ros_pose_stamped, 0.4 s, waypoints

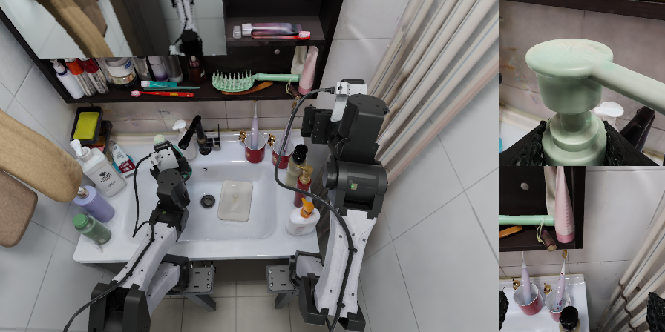R 265 -222 483, 93 -8 -37, -9 -100 0, 94. L 332 213 264, 95 32 -1, 32 -94 10, 34. Camera -160 -32 946, 53 -1 -85, -2 -100 -1
right_pose: {position: {x: 0.2648, y: -0.2215, z: 0.4827}, orientation: {x: 0.827, y: -0.037, z: 0.561, w: 0.024}}
right_gripper: {position: 0.0940}
left_pose: {position: {x: 0.3317, y: 0.2126, z: 0.2638}, orientation: {x: -0.695, y: -0.151, z: -0.698, w: 0.082}}
left_gripper: {position: 0.0344}

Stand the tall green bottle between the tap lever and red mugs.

right_pose: {position: {x: 0.2649, y: -0.2215, z: 0.4828}, orientation: {x: 0.826, y: -0.037, z: 0.561, w: 0.024}}
left_pose: {position: {x: 0.3322, y: 0.1518, z: 0.2333}, orientation: {x: -0.736, y: -0.053, z: -0.673, w: 0.043}}
left_gripper: {position: 0.0243}
